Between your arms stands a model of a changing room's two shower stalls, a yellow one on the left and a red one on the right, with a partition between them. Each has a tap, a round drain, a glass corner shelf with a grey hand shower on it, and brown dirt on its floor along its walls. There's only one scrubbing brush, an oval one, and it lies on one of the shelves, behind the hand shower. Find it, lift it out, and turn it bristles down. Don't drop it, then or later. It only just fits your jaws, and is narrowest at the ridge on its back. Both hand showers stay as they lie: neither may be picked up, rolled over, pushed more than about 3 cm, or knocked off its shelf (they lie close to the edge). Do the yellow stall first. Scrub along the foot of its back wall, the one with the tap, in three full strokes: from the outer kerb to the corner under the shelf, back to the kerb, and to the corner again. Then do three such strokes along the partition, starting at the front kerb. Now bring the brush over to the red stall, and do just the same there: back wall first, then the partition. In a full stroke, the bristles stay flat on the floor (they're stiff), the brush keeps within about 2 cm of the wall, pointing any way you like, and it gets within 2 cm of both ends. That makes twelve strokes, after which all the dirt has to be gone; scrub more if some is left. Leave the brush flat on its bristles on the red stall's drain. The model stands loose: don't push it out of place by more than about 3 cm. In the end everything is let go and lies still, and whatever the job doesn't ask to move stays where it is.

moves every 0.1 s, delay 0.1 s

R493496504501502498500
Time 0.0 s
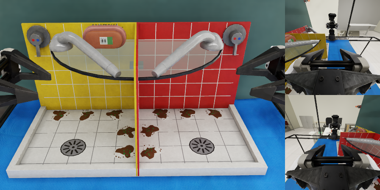C531 R540551349400501496496496600062 L459556351599510496496498400063

R485493508501503496500
R474486513501505493500
R467482517502506492500
R473484514502505494500
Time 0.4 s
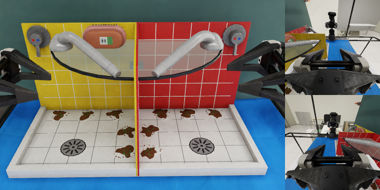C531 R533549353400510501500493600062 L459556351599510496496498400063

R472484515501504494500
R469483516501504493500
R465482520502505492500
R476485514501504495500
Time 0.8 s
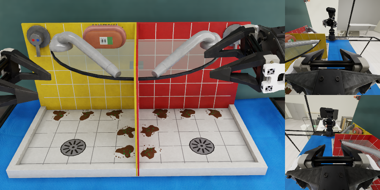C531 R523546359402520507505490599062 L459556351599510496496498400063

R476485514501503495500
R472484517501504494500
R467482521501505493500
R477485515501503496500
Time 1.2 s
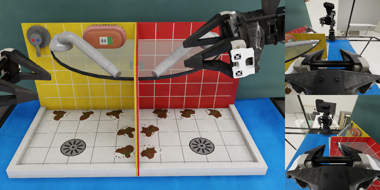C531 R514544365405530512509488599062 L459556351599510496496498400063

R477486516500503496500
R473485519500503494500
R468484524500504492500
R479485517500503496500
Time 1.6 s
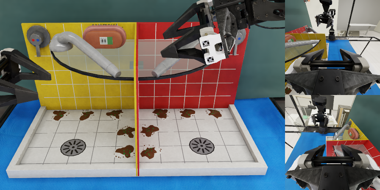C531 R504543372409539516511486598062 L459556351599510496496498400063

R479486517500502496500
R475485520500501494500
R470485526500502493500
R480485518500502496500
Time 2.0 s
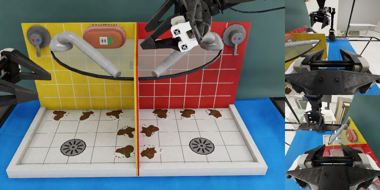C531 R496542379414548518511484598062 L459556351599510496496498400063

R481487519499502496500
R477486522499501494500
R473487529499501492500
R483486520500501496500
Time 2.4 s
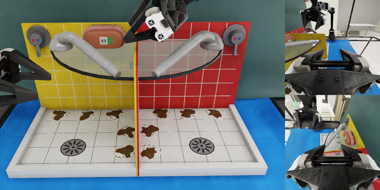C531 R487543387420558519511484598062 L459556351599510496496498400063

R485487521499501496500
R482487524499500494500
R479488531499499492500
R488486522499500495500
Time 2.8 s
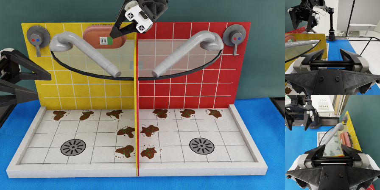C531 R480544396427566518509484598062 L459556351599510496496498400063

R492487522499499495500
R492488521499498495500
R493489523498498495500
R496487522499498496500
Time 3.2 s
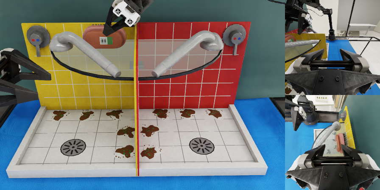C531 R476547405435574515506485599062 L459556351599510496496498400063

R498485515499498497500
R499484510499498499500
R501483506500498500500
R502483505500498500500
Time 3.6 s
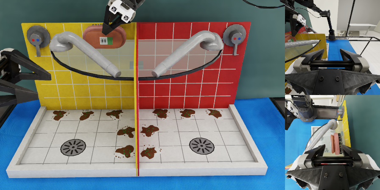C531 R475549411440579512503487599062 L459556351599510496496498400063

R503483505
R504483506500499501500
R504483505500499501500
R504482505500498501500
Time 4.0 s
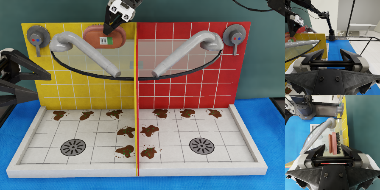C531 R475550414443582511502488599062 L459556351599510496496498400063

R503482502
R503479499501499503500
R502479496502500504500
R502479496502500504500
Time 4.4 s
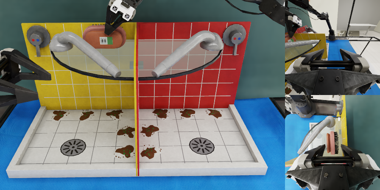C531 R476551415445583510501489599062 L459556351599510496496498400063

R502480495501499504500
R502479494501499504500
R502480495501500504500
R503481496501500503500
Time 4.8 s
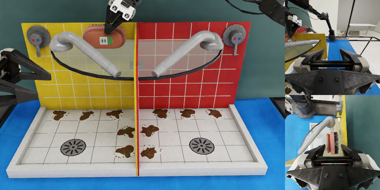C531 R476550415444582510501489599062 L459556351599510496496498400063

R502486498
R501492498
R500496499
hold
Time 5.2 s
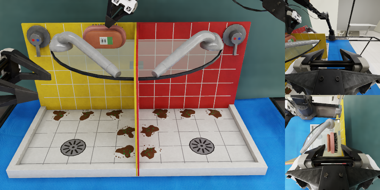C531 R476546415442581511501488599062 L459556351599510496496498400063

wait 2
R500502499
hold
R500502500
R500502499
R500502499
R500502499
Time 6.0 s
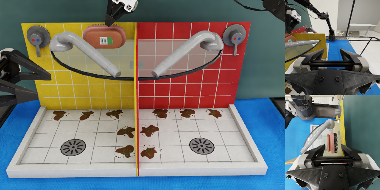C531 R476546415442581511501488599062 L459556351599510496496498400063

hold
hold
hold
R499503499500499500500
R498506498499498500500
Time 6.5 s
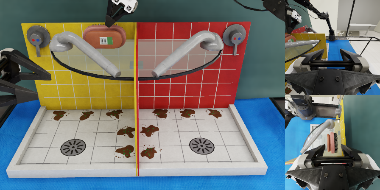C531 R476546415442581510501488599062 L459556351599510496496498400063

R498511498499498498500
R499513500499499497500
R500519501499499497500
R499523502499499496500
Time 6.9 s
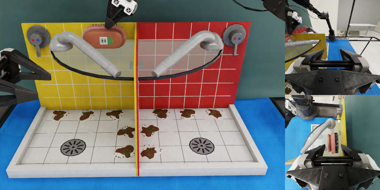C531 R476549414443582509500489599062 L459556351599510496496498400063

R499520503499499497500
R500515503
R500515503
R500513504499500498500
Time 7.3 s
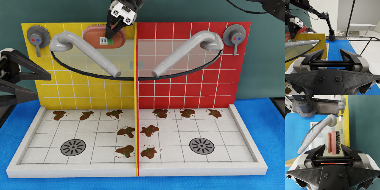C531 R476555414445583507499491600062 L459556351599510496496498400063

R501509504
R501509504
R501510505
R501507504
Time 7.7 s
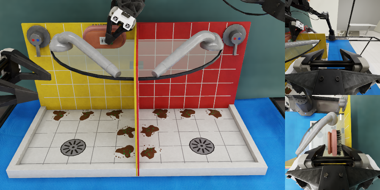C531 R475557414446584507499491600062 L459556351599510496496498400063

R501504504
R502500503
R502500503
R502499503
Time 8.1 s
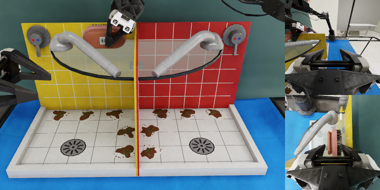C531 R475558414446584506498492600062 L459556351599510496496498400063

R501499504
R501500503
R501500503
R501500503
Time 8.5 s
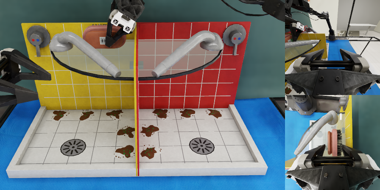C531 R475558414446584506498491600062 L459556351599510496496498400063

R501501503
R501500502
hold
hold
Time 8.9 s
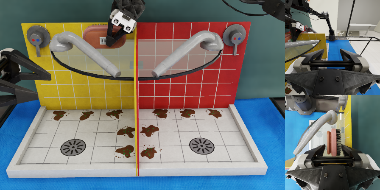C531 R476558415446584507498491600062 L459556351599510496496498400063

hold
hold
R500499500500499500460
R500501500500499499460
R499500500500500500460
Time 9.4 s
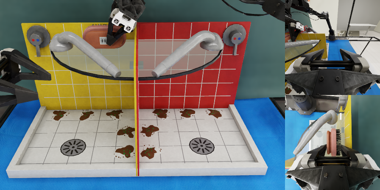C531 R476558415446584506498491600050 L459556351599510496496498400063

R499500500500500500460
R499501501500500500460
R499501501
R499501500
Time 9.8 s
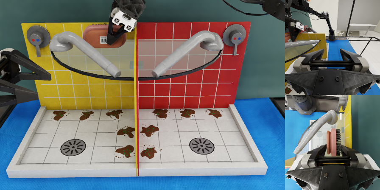C531 R476558415446584506498491600050 L459556351599510496496498400063

R499503500
R499503500
R499504500
R499502500
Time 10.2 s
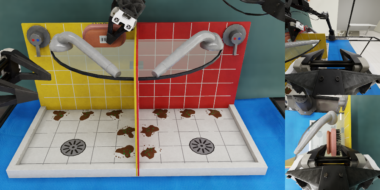C531 R476558415446584506498491600050 L459556351599510496496498400063

hold
hold
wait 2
R500491499501500501490 L502500495502502499500
R500482498501501502490 L503500489504504497500
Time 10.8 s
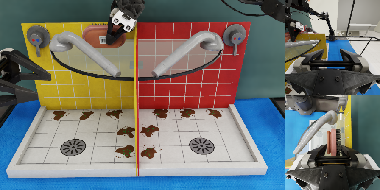C531 R476557415446584507497491600050 L459556351599510496496498400063

R500470495501501505490 L506500482507506496500
R500463493501502506490 L507501477510508495500
R501468493501501506490 L506502481507506496500
R506469482498502505490 L506500483508505495500
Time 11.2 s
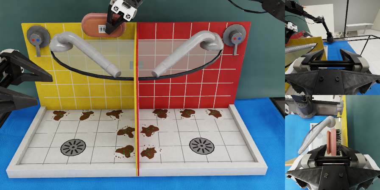C531 R476549415443581509501490599050 L461555344599504489488509401063

R512469470494504505490 L507499483510504494500
R514467463492504506490 L508498481511504493500
R515474458491503503490 L509497483511502493500
R516483456489502500490 L509496486512500494500
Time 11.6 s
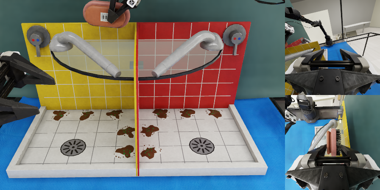C531 R480541407439579506507498600050 L463554339599498485486523404063

R518489454488502498490 L510494487512500493500
R519489454489501497490 L512491488511498493500
R519488453490500497490 L513488490512497493500
R519488453490499497490 L513487489512496494500
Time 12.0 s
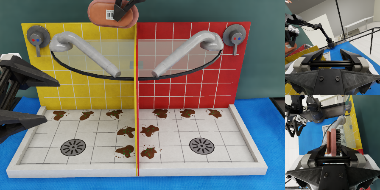C531 R485538393442581497511511599050 L467553335599494487490539408063

R518490453491499497490 L514487492512495494500
R517492453491498496490 L515488492511494495500
R517494453491497495490 L515488493511494496500
R516498452491498495490 L514488493511494496500
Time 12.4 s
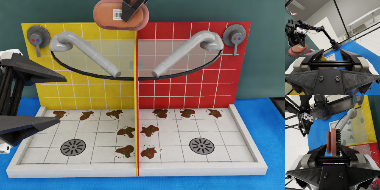C531 R490535379446583488512522597050 L472551333599491492498553415063

R516502453491498494490 L514488494511493497500
R516504452491498494490 L515488493511493497500
R515508454491498494490 L516489492511493498500
R514512455491498493490 L516489493511492498500
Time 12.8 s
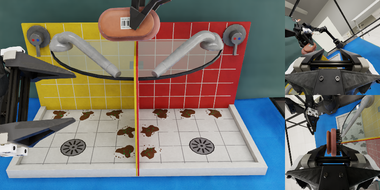C531 R495537364451584479513531594050 L477550331600491500506566425063

R513514455491498493490 L515489493511492498500
R513517457492499493490 L515489493510492499500
R513517461493499494490 L514489493509493500500
R512515467494499495490 L512490493507494500500
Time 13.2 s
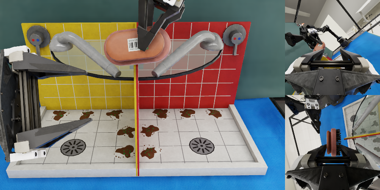C531 R498542351458586471516539591050 L483548330599491509513577437063

R510514472495499495490 L510491493505496500500
R507510480497499496490 L507491495503497499500
R506509483498499497490 L505491496502498499500
R507508485498499497490 L505491495502498499500
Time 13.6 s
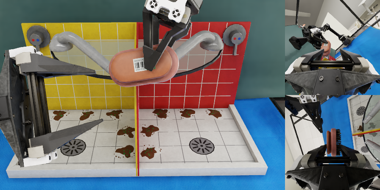C531 R500546344461586467518542589050 L486548329599492513515581443063

R507508486498499498490 L504492496502498499500
R506507487498499498490 L504492495502499499500
R505506488498499498490 L503491495502499499500
R505507488498500498490 L503491495
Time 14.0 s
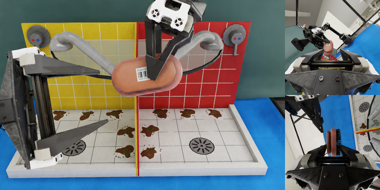C531 R501548341463586466519543588050 L487548328598492516515583446063

R505507488 L503491496501499499500
R505506489498499498490 L502491497
R505504491 L501491496
R504502493 L500492496
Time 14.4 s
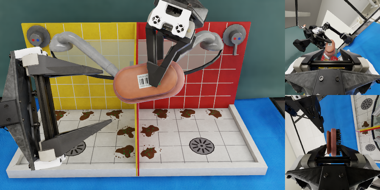C531 R502549339464586464520545587050 L488548328598493517515584448063

R504503495 L500491497
R503502495 L500491497
R503503495 L499492497
R503502495 L499493497
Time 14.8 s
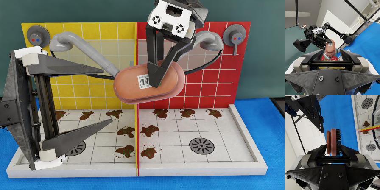C531 R502549339464586464520545587050 L488547328598492517516584448063

R503503496 L499494498
R502501497 L499495500
L500497500
hold
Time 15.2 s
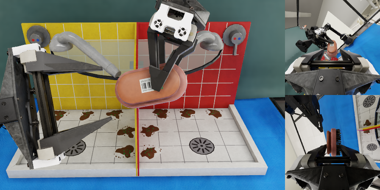C531 R502550338465586463520545587050 L488546327598491517516583447063

hold
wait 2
L503501502
L507501504
L512502507
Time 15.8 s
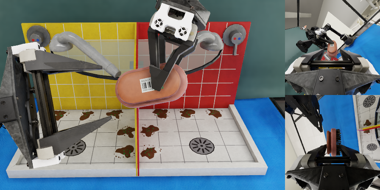C531 R503550338465586463520545587050 L489545327598491515516584448063

L516504511498498501500
L519505513498498501500
L519505512497499501500
L517505512
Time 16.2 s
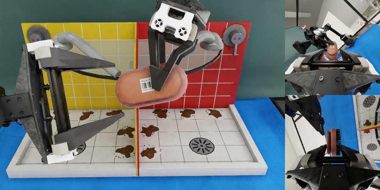C531 R503550338465586463520545587050 L494546329598491516516583446063

L514505510
L511504509
L510504508499498501500
L508504507
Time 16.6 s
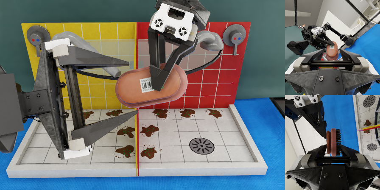C531 R503550338465586463520545587050 L498546331598492516516583446063

L508504507
L508504508498499501500
L508504509
L506504508
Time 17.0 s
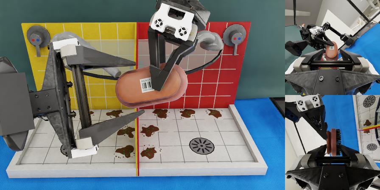C531 R503550338465586463520545587050 L500546332598493516515582445063

L504503506
L502503504
L502503505
L502503505
L502503505
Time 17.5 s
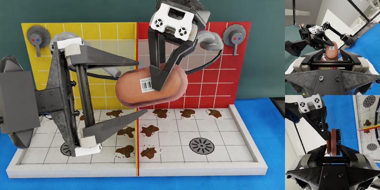C531 R503550338465586463520545587050 L500547333598493516515582445063

L502502503
L501501502
hold
hold
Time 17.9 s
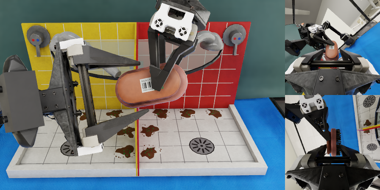C531 R503550338465586463520545587050 L501547333598493517515582445063

hold
L500501503
L501502504
L501501503500500500460
L500502501501500500460
L500502500500500501460
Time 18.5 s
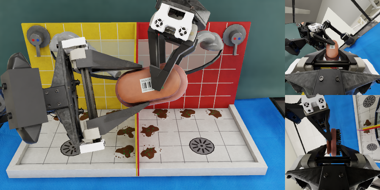C531 R503550338465586464520545587050 L501547334598493518516581444044

L499501500500500500460
L499501500500500500460
L499501500501500500460
hold
